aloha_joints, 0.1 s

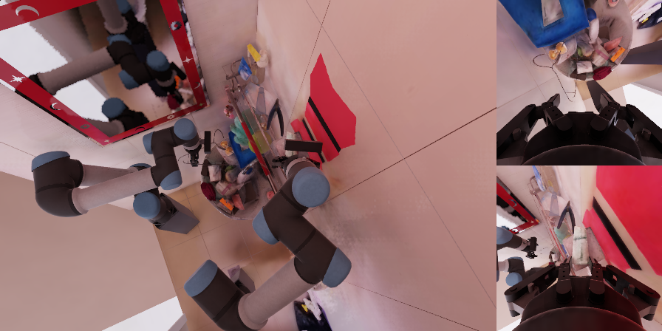R joints -177 -83 34 -64 -71 -35, 485 -62 715, 34 34 -87, 67 -74 -2, 35. L joints -205 -116 116 -88 -90 17, 326 300 312, -2 1 -100, -67 -74 0, 85. Camera 214 -149 1527, 19 20 -96, 72 -69 0
[-3.577, -2.031, 2.029, -1.544, -1.569, 0.298, 1.00, -3.091, -1.441, 0.598, -1.120, -1.237, -0.614, 0.42]

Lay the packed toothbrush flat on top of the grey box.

[-3.577, -2.031, 2.029, -1.544, -1.569, 0.298, 1.00, -3.093, -1.474, 0.696, -1.191, -1.236, -0.615, 0.00]
